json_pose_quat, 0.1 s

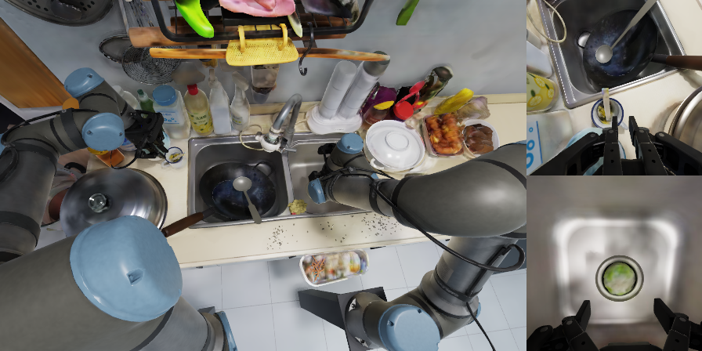R 506 -319 -94, -4 0 -100, 0 -100 0, 88. L 604 289 124, -12 -29 -95, -93 36 1, 19. Camera 183 69 863, 37 -13 -92, -15 -99 8
{"right": {"position": [0.506, -0.319, -0.094], "rotation": [0.002, 1.000, 0.000, -0.018], "gripper": 0.088}, "left": {"position": [0.604, 0.289, 0.124], "rotation": [0.131, 0.558, -0.815, 0.086], "gripper": 0.019}}

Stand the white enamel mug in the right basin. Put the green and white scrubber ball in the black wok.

{"right": {"position": [0.507, -0.321, -0.106], "rotation": [0.002, 1.000, -0.001, -0.018]}, "left": {"position": [0.605, 0.288, 0.124], "rotation": [0.131, 0.557, -0.815, 0.087], "gripper": 0.020}}
